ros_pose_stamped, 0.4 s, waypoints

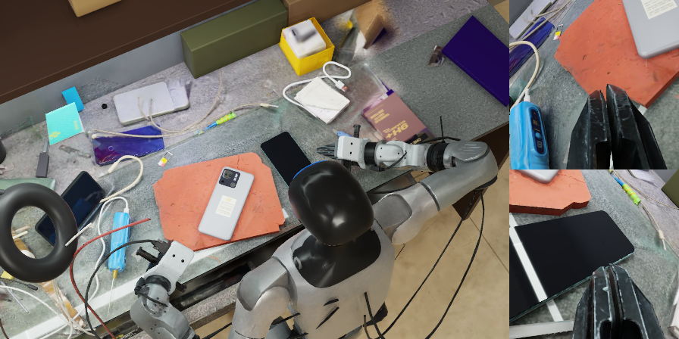R 254 -148 63, 66 64 -40, 75 -53 40, 0. L 203 238 83, 72 -55 -43, -70 -55 -46, 0. Camera -350 347 1431, 41 -22 -88, -48 -88 0
right_pose: {position: {x: 0.2538, y: -0.1480, z: 0.0634}, orientation: {x: -0.687, y: -0.477, z: -0.542, w: 0.086}}
right_gripper: {position: 0.0000}
left_pose: {position: {x: 0.2033, y: 0.2377, z: 0.0826}, orientation: {x: 0.702, y: -0.471, z: 0.533, w: 0.032}}
left_gripper: {position: 0.0000}

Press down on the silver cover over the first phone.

right_pose: {position: {x: 0.2501, y: -0.1185, z: 0.0685}, orientation: {x: -0.619, y: -0.551, z: -0.555, w: 0.073}}
left_pose: {position: {x: 0.2104, y: 0.2327, z: 0.0834}, orientation: {x: 0.669, y: -0.539, z: 0.512, w: 0.003}}
